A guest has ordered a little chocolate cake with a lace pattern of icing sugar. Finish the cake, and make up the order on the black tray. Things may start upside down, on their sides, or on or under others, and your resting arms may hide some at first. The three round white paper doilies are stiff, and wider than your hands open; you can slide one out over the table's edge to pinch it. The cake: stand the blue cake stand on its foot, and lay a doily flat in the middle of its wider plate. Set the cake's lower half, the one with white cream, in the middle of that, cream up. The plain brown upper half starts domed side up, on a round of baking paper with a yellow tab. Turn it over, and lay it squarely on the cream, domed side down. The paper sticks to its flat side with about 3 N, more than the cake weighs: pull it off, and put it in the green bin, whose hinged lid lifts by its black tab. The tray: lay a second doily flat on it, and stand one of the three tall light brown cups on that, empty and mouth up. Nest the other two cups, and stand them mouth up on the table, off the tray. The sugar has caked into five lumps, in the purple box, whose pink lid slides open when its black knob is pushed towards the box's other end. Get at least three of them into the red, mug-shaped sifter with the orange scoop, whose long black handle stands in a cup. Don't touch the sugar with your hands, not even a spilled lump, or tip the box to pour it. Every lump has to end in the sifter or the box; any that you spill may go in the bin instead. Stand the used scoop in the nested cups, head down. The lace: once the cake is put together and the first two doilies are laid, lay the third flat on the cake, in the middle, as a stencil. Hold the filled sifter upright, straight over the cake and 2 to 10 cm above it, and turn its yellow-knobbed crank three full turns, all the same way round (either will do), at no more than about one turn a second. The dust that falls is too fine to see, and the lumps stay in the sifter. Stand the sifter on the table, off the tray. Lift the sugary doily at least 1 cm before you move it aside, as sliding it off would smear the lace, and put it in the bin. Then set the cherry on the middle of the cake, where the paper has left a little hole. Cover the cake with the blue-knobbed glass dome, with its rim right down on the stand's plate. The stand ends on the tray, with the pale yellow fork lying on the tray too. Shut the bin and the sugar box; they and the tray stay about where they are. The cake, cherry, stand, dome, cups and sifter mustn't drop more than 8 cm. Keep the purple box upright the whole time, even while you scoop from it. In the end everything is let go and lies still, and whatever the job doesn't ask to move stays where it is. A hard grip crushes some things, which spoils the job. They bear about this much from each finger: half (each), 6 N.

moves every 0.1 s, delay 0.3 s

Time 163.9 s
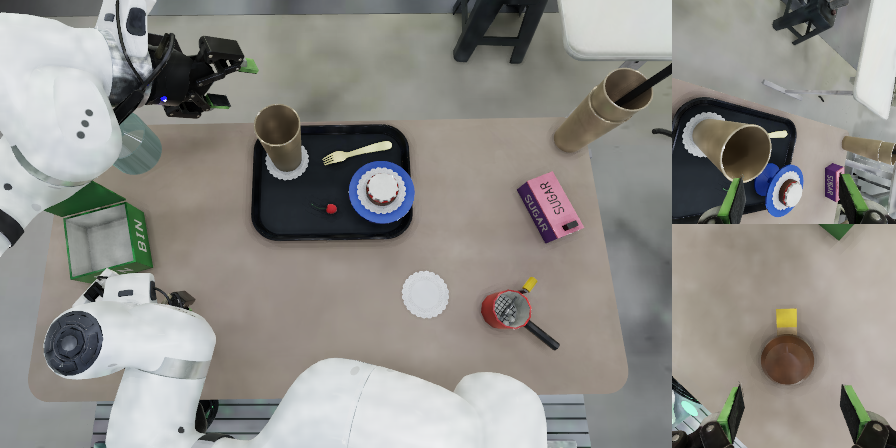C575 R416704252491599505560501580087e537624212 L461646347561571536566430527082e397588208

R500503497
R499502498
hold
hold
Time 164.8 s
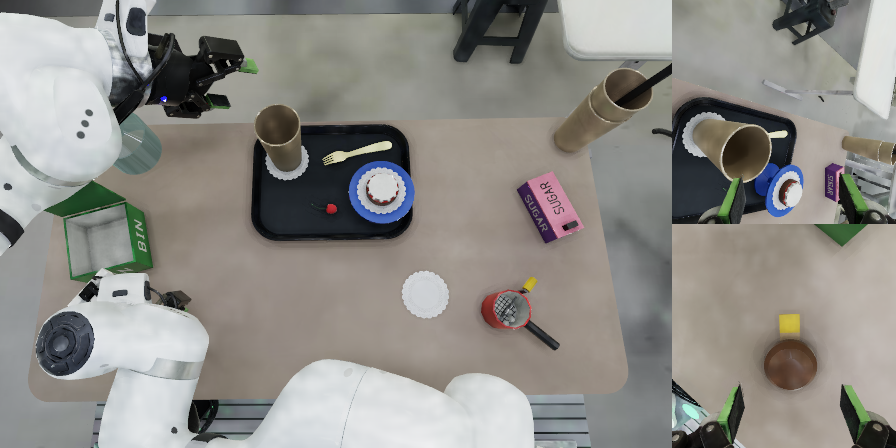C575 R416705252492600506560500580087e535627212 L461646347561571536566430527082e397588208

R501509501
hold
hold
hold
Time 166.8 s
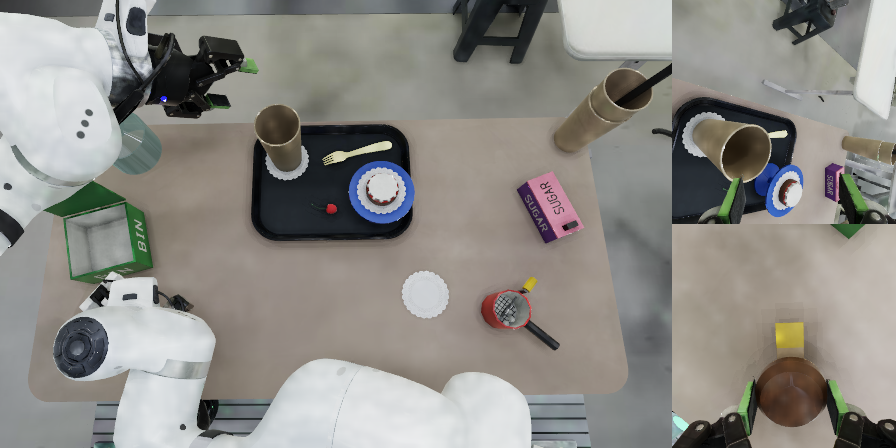C575 R417712252492599507561499580065e535627212 L461646347561571536566430527082e397588208

R500498500
hold
hold
hold
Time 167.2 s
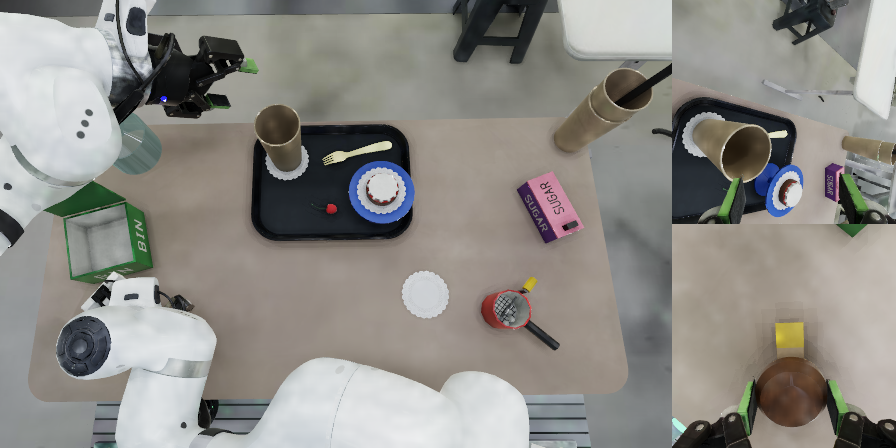C575 R416712252492599507561500580065e535627212 L461646347561571536566430527082e397588208

R513489508500496500500 L500500500500500500460
R527479517500492500500 L500499500500500500460
R541477525499490501500 L500500500500500500460
R544485525499488501500 L500500500500500500460
R543493524499487501500 L500500500500500500461
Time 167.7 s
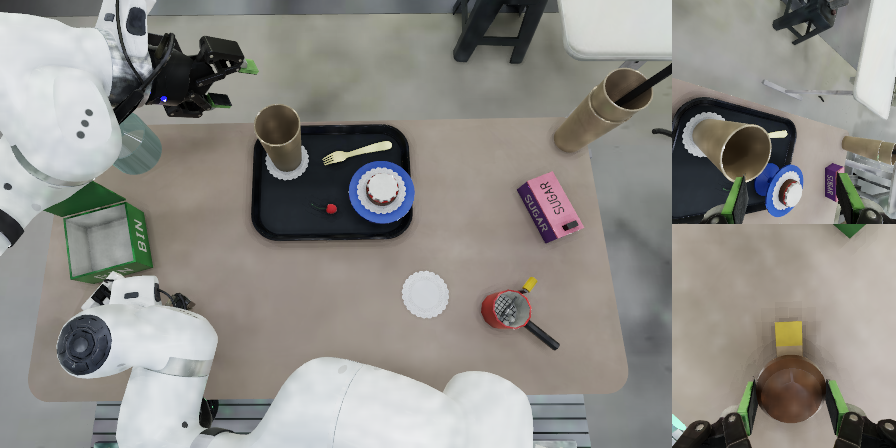C575 R421708256492599507556499583065e539623213 L461646347561571536566430527069e397588208

R542490524499487501500 L500500500501500500470
R542486525500488501500 L500500500501500500480
R543487525500488500500 L500500499500500500489
R542488524500487500500
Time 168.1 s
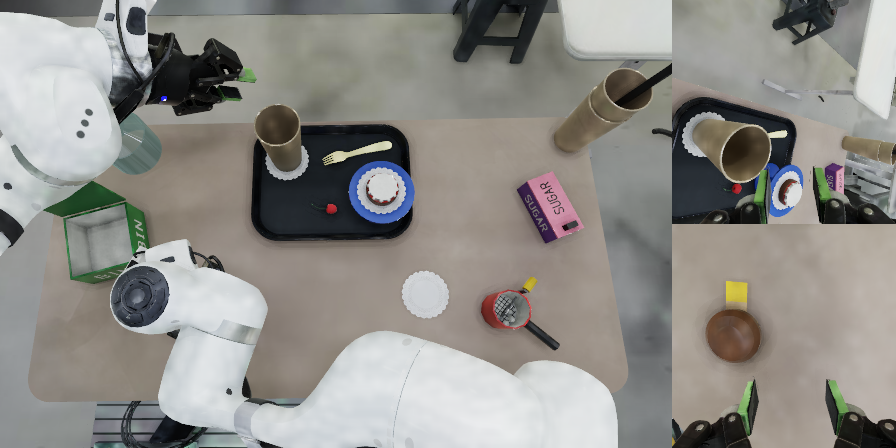C575 R439702267490599504540500592065e552611217 L461646347561571536566430527031e397588208

R542488524499487501500
R542487525499488501500
R542488525500488501500
R541488525500487500500
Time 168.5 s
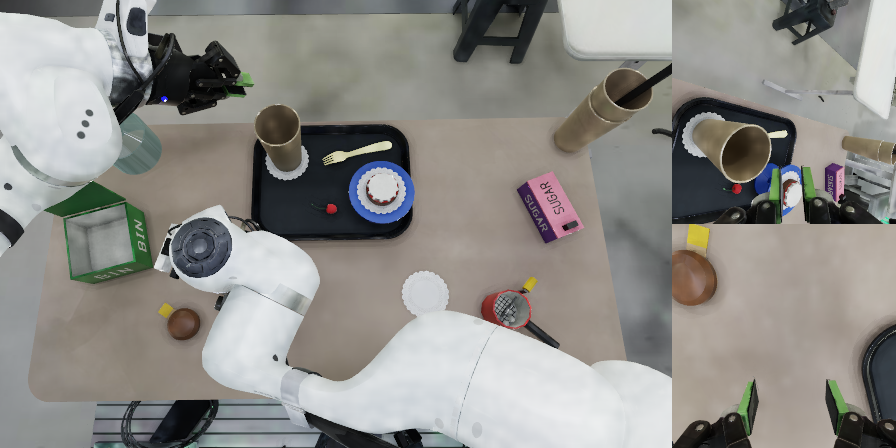C575 R459695280490599502520500598065e565603217 L461646347561571536566430527020e397588208

R542487524499487500500
R542487524499488500500
R542487525500488501500
R542488525500487501500 L511509490502501494500
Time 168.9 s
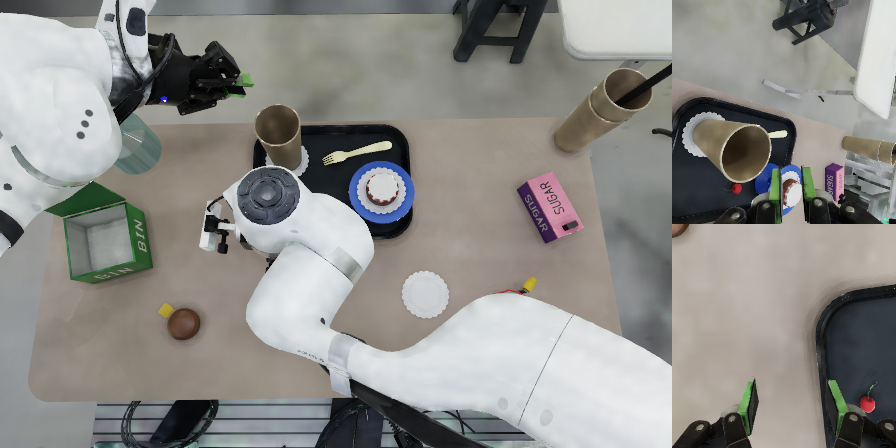C575 R477690292490599500502500600065e574598217 L461646346561571536566430527020e397588207

R542487525499487500500 L522517479505501488500
R542487526499488500500 L527524473507501485500
R541486525500488500500 L526522473506500485500
R541486525500487500500 L526518475506501484500
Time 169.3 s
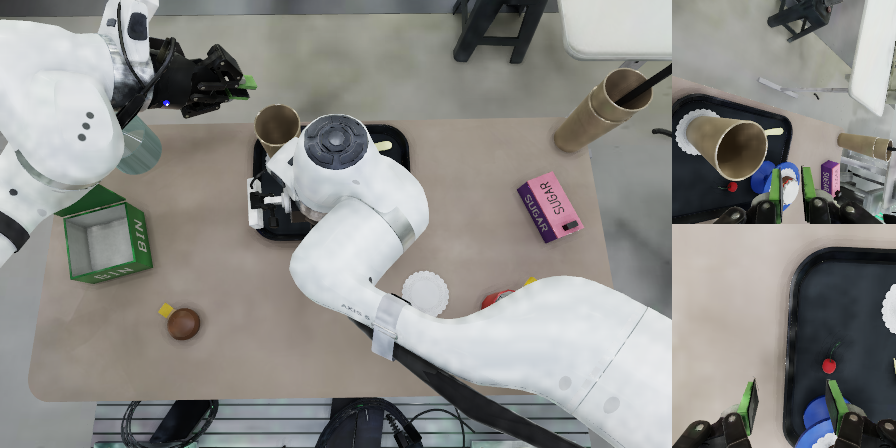C575 R493685302490599498485500599065e580596217 L466649343567564537560424524020e397588206

R542486525500487500500 L526522475506501485500
R538488525499489501500 L527522473506501485500
R535490523499490501500 L526519474506501485500
R517495513499494500500 L525519475506501485500
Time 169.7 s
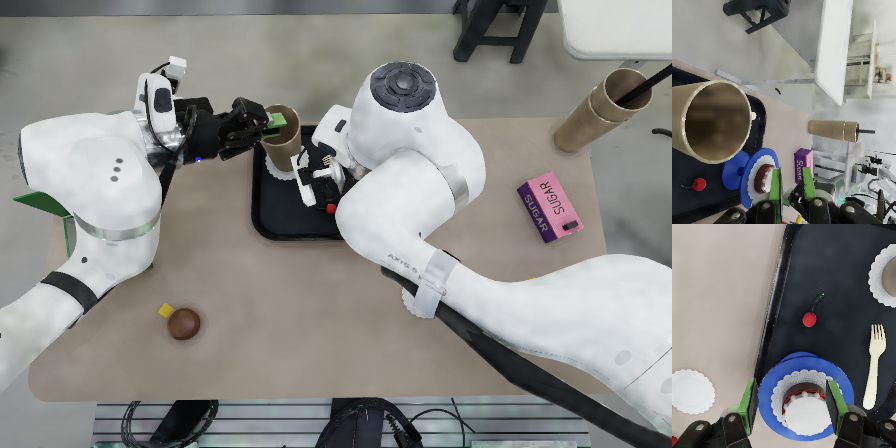C575 R510679313490599497467500594065e585595218 L477659331580545540542411517020e399586202

R503498504 L525521476506501485500
R495501498 L526521476506501485500
L526521476506501485500
R502501502 L525520476505501486500
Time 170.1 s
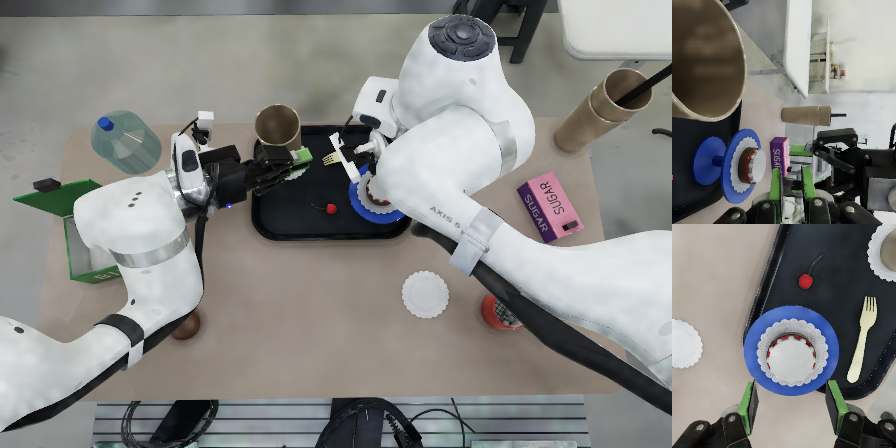C575 R519676318490599494459501591065e588596219 L490668319589521542519402508020e399587204

L524519477505500487500
L513511488503500492500
L505503497
L500497503
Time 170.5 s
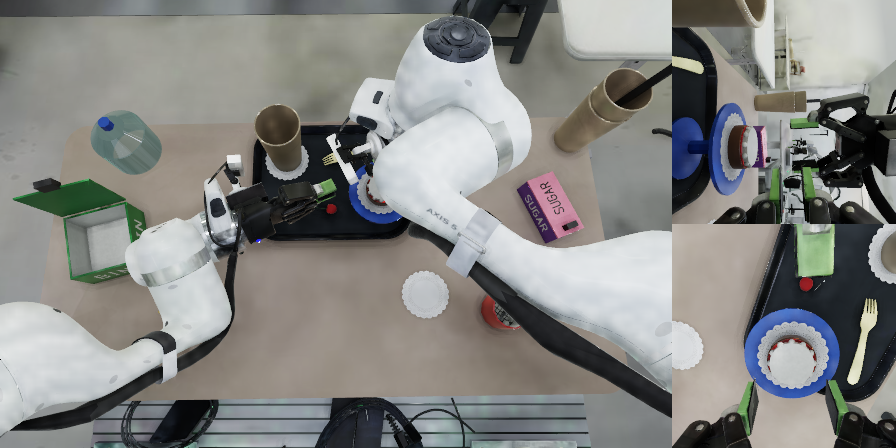C575 R519677319490599495459501591065e588596220 L499676310591501541501400500020e400589209

L501499500
L501501499
hold
hold
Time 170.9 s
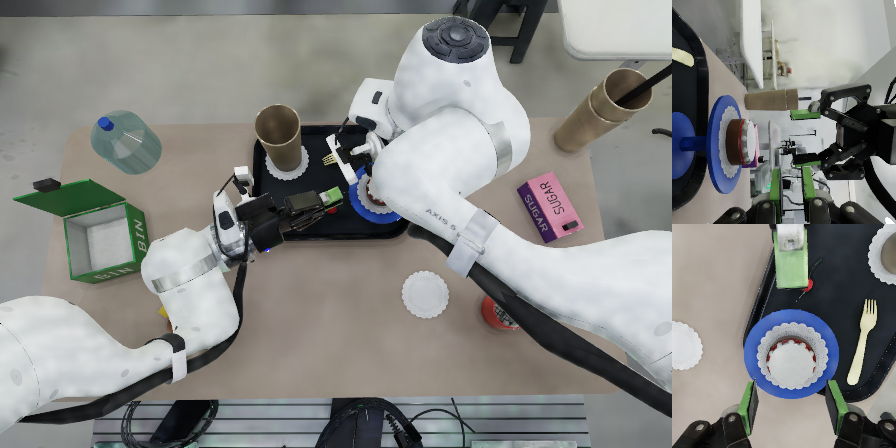C575 R519677319490599495459501591065e588596220 L499676310591499542499400500020e400591211

hold
hold
R500500500500500500523 L487488500
R500500500500500500523 L473477499
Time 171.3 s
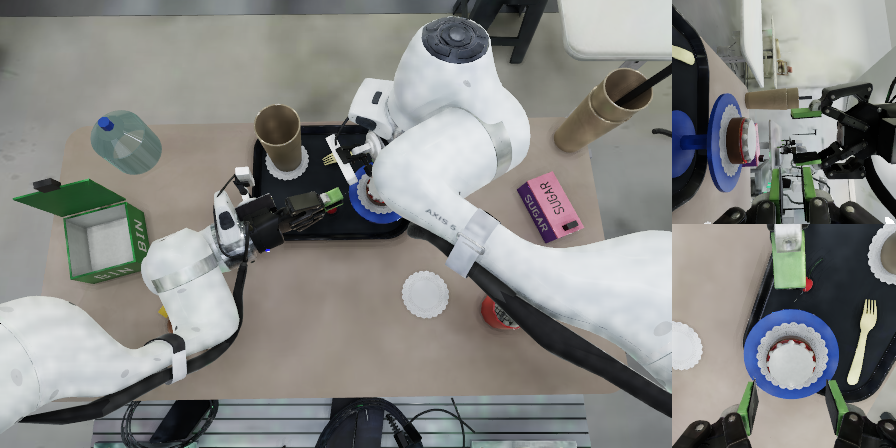C575 R519677319490599495459501591065e588596220 L499676310591500541499400500020e399590210

R500500500500500500520 L460465497
R500500500500500500511 L459464494
L463467496
L465471497
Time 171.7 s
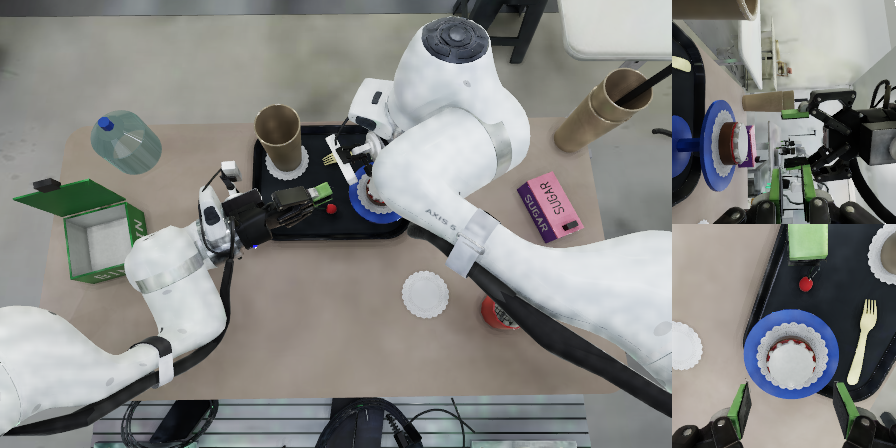C575 R519677319490599495459501591086e588596220 L488665310591500542500400500020e398586202

R482505488500505500500 L466472496
R463510477500510500500 L464469496
R451513468501512500500 L465468496
R456512470501513500500 L467471496
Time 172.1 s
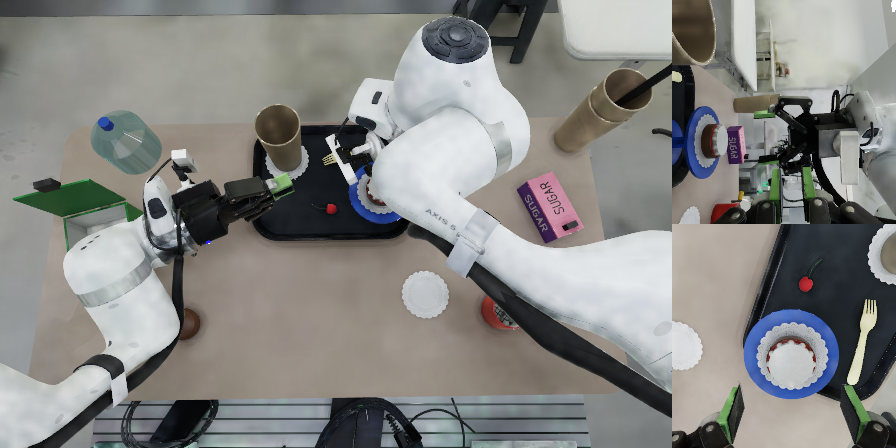C575 R518677318490599495462501592087e587596219 L476654309591500542500400500020e398582189

R461511474501513500500 L466471496
R458512473500512500500 L462467496
R457512473500512499500 L462466496
R458512474500512499500 L463468496
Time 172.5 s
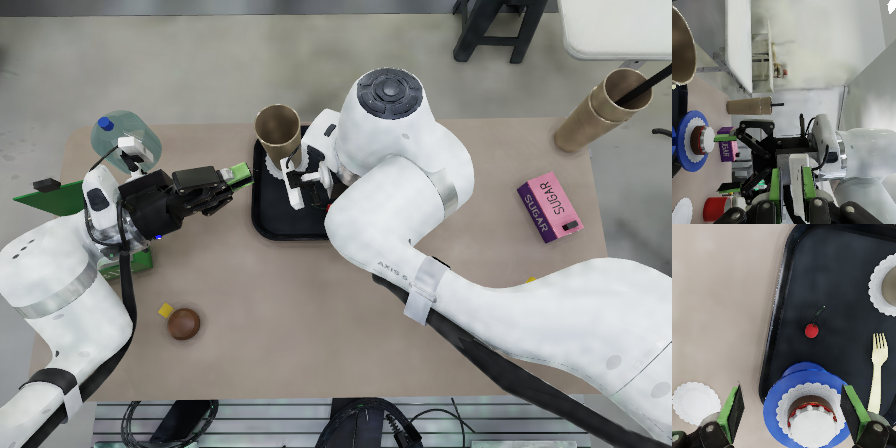C575 R498682305489599497479501598087e581595217 L461642308591500542500400500020e398580179

R458512475501512500500 L467471497
R458512475501513500500 L469472497
R458512474500513500500 L484484497
R457512474500512499500 L496495498
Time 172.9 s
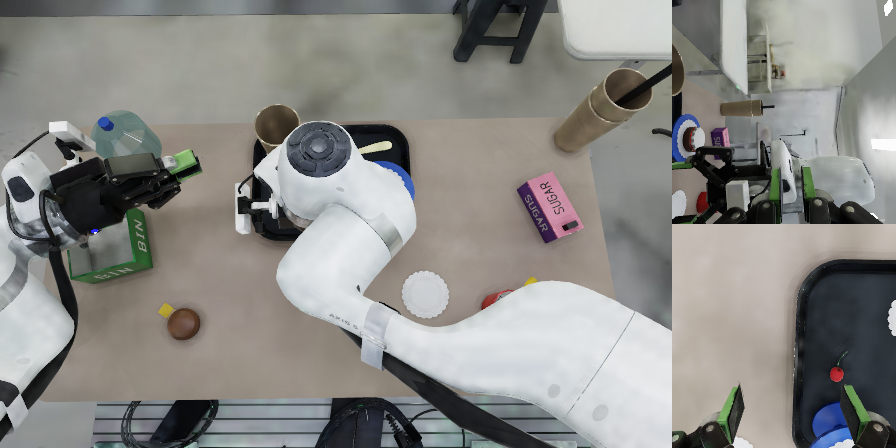C575 R477688291489599499500501600087e574597216 L444627307591500542500400500020e398580171

R455511474500512500500 L503502499
R455511474501513499500
R456511474501513500500
R455512474500513499500
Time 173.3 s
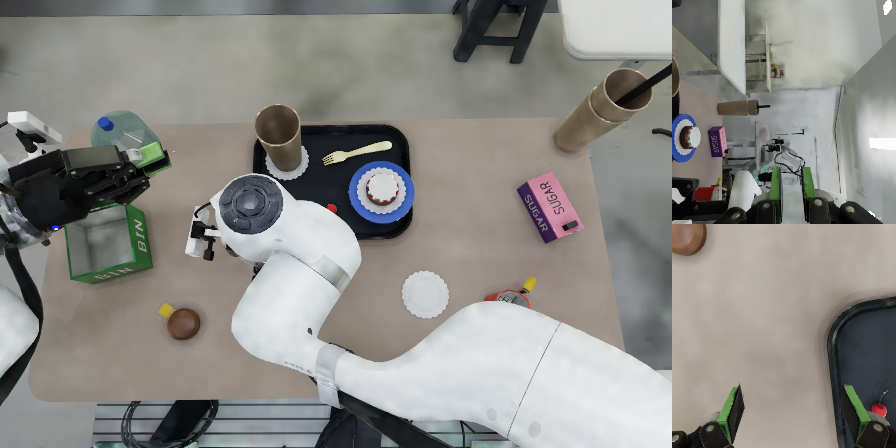C575 R458693279489599501518501598087e565602216 L442624307591500541500400500020e398580170

R455512474500513500500
R456512475500513499500
R456511474501513499500
R455511473500513499500
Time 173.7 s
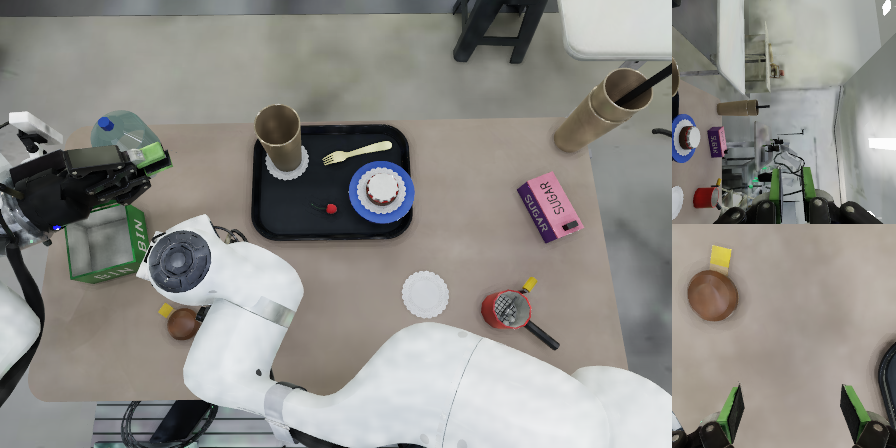C575 R442697269489599503534501594087e554608215 L442624307591500541500400500020e398580170

R458509476500511499500
R463509480500510499500
R481503492501506500500
R495500499
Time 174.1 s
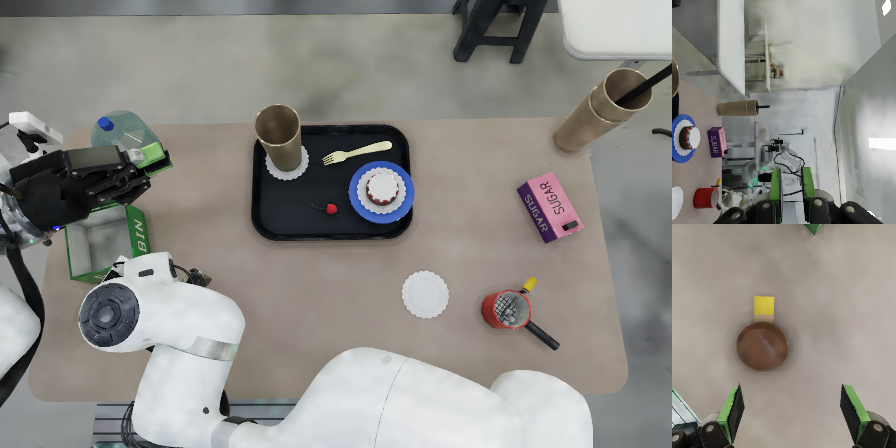C575 R421703255491599505552501585087e541618212 L442624307591500541500400500020e398580170

R505498504
R503498502
R500500497
hold
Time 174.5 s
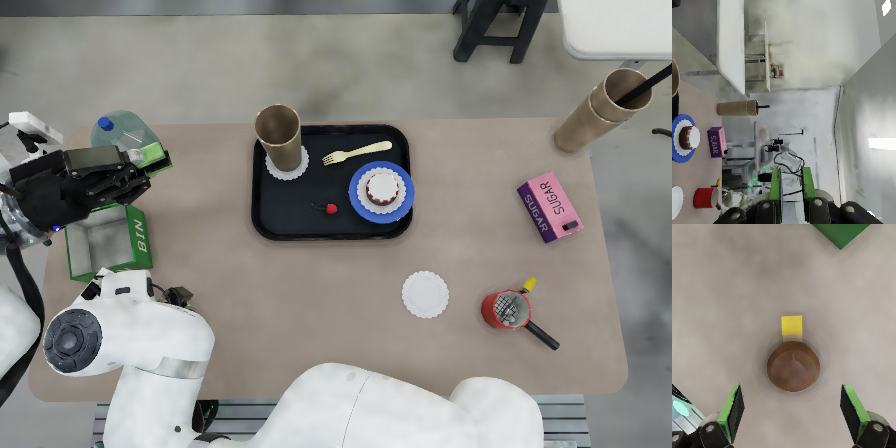C575 R418703255491599506556500583087e536623211 L442624307591500541499400500020e398580170

hold
hold
hold
hold
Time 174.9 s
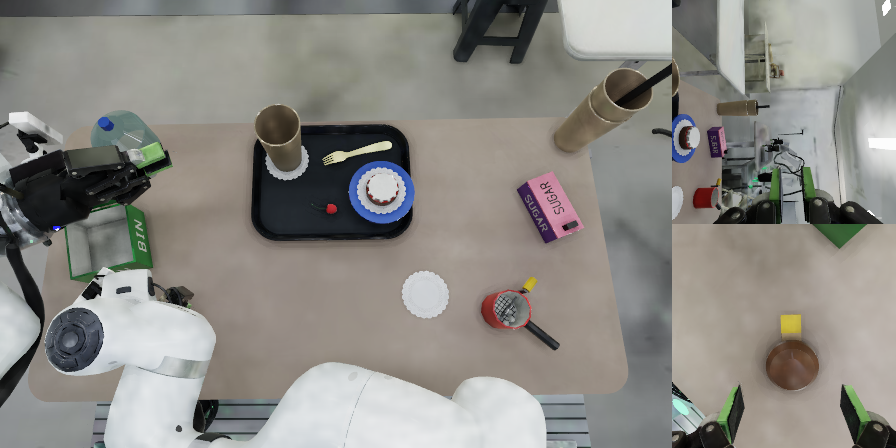C575 R418703254491599506555500583087e537623211 L442624307591499541499400500020e398580170

hold
R500519500
R500538501
R498543501
R498531501
R499509500
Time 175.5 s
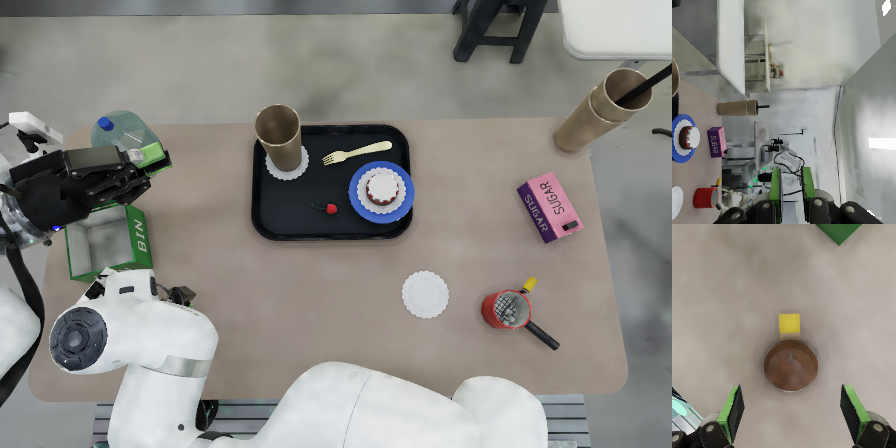C575 R419710254491599505555500583087e536624211 L442624307591499541499400500020e398580170

hold
hold
hold
hold
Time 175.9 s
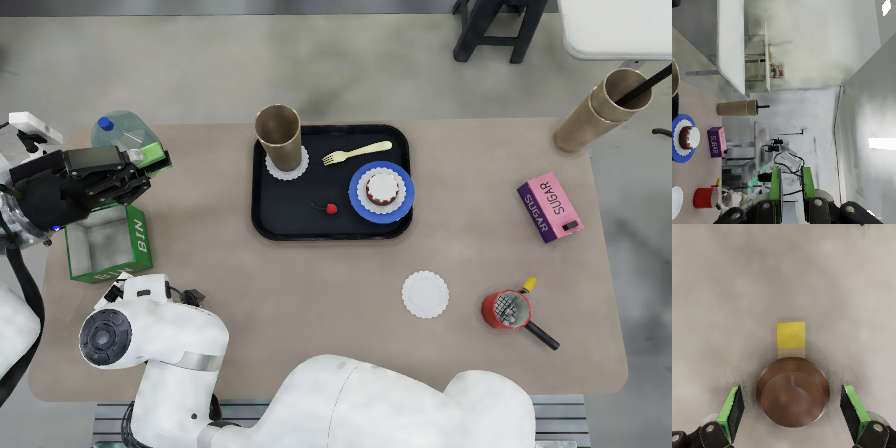C575 R418718254491599506555500583087e535627212 L442624307591499541499400500020e398580170

hold
R500499500499500500477
R500499500499500500477
R500500500499500500480
R499501499500500500490
hold
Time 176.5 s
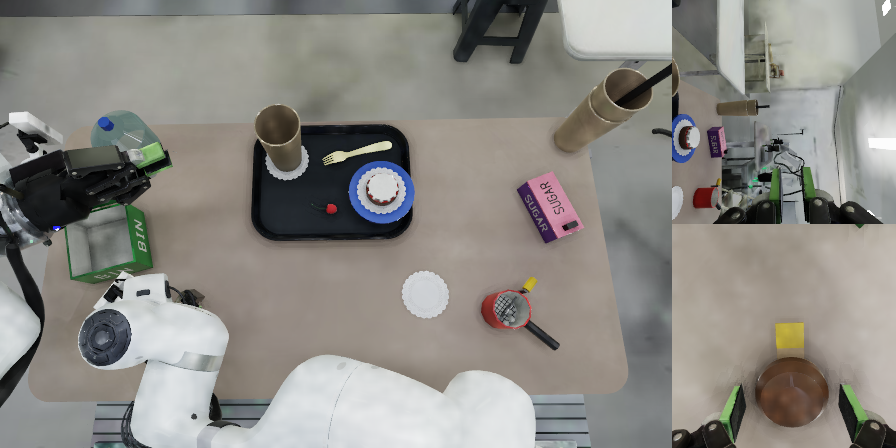C575 R419718254491599506555500583070e535627212 L442624307591499541499400500020e398580170

hold
R500488500
R500476501
R501479500
R502493499
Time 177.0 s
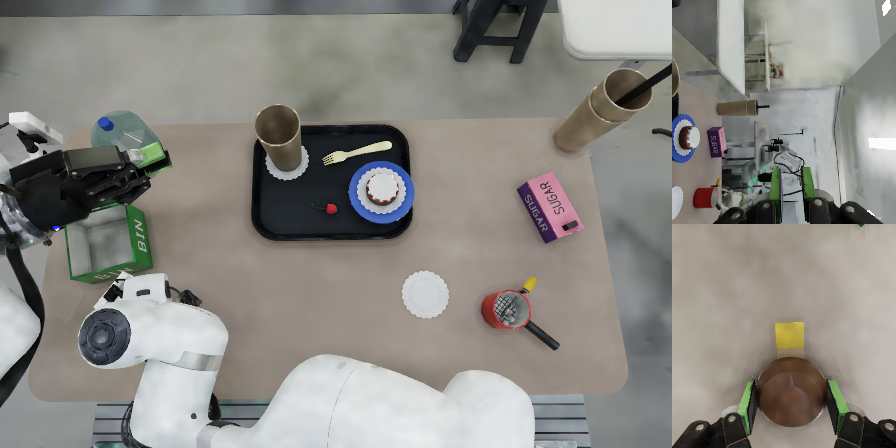C575 R418717254491599506555500583065e535627212 L442624307591499541499400500020e398580170

R500505499
R500502500
R501498501
R501498501
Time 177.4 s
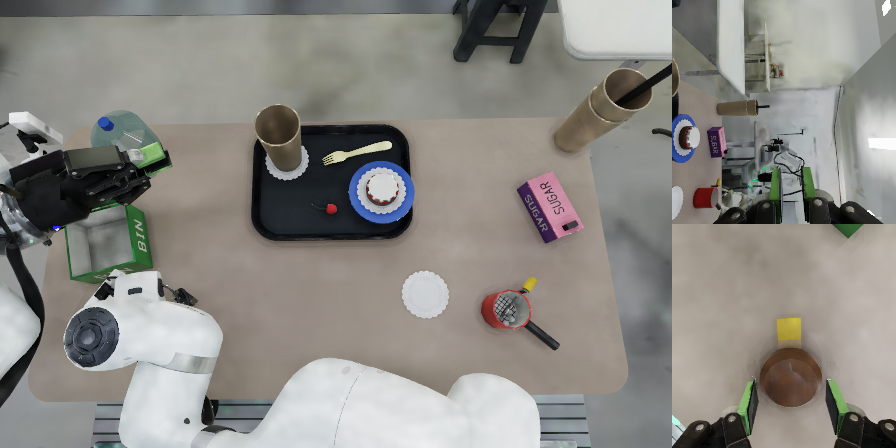C575 R418713254491599505556500583065e536625212 L442624307591499541499400500020e398580170

hold
hold
hold
hold
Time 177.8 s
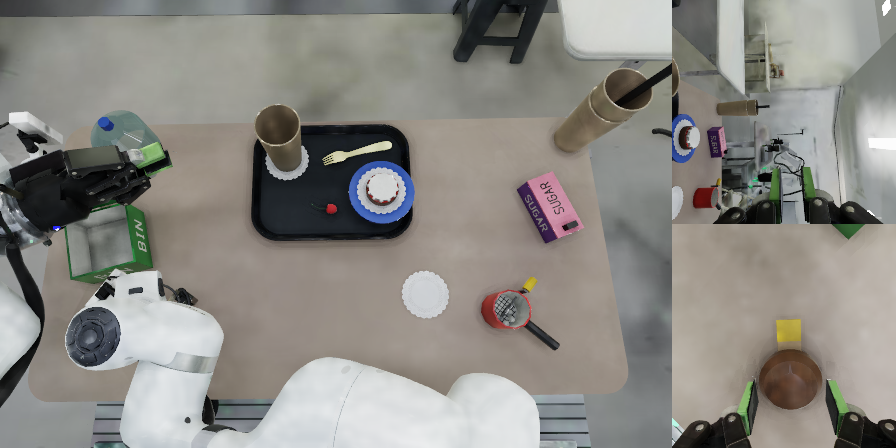C575 R418712254491599506555500583065e536625212 L442624307591499541499400500020e398580170

R500507499500500500521
R500515499500500500521
R499517499500500500519
R498514500500500500510
R498505501
